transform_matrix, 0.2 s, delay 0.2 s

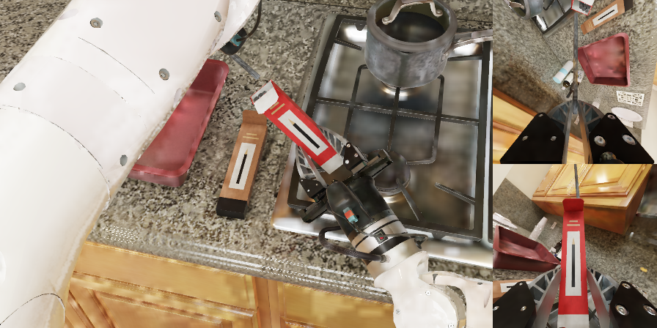R 556 -31 143, 82 53 20, 36 -76 53, 38. L 567 140 393, 72 27 -64, -64 61 -46, 7. Camera -13 -19 839, 60 9 -79, 6 -100 -7
right matrix: -0.439 0.359 0.823 0.556 0.367 -0.765 0.529 -0.031 0.820 0.535 0.204 0.143; gripper: 0.038
left matrix: -0.269 -0.640 0.720 0.567 -0.743 0.613 0.268 0.140 -0.613 -0.462 -0.641 0.393; gripper: 0.007

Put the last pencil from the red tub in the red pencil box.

right matrix: -0.437 0.361 0.824 0.556 0.367 -0.765 0.530 -0.031 0.821 0.534 0.202 0.143; gripper: 0.024
left matrix: -0.289 -0.612 0.736 0.565 -0.714 0.650 0.261 0.129 -0.638 -0.450 -0.625 0.388; gripper: 0.000
